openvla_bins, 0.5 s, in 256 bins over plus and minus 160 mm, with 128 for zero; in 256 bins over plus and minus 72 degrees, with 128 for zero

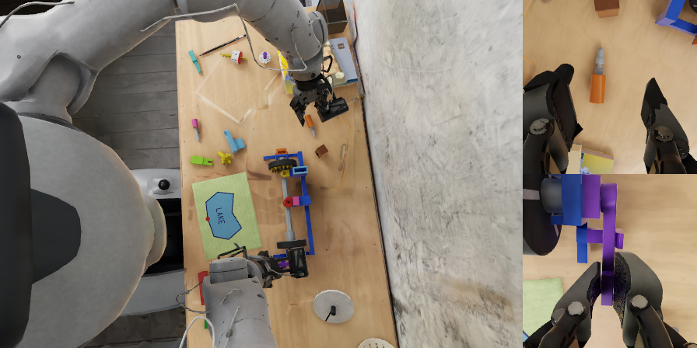R 36 251 866, 42 10 90, 14 98 -17, 9. L 140 -158 886, 22 60 77, -90 43 -8, 49. Camera 949, 0 -19 -98

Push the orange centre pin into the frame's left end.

128 128 128 128 128 128 0 130 117 151 129 128 136 104
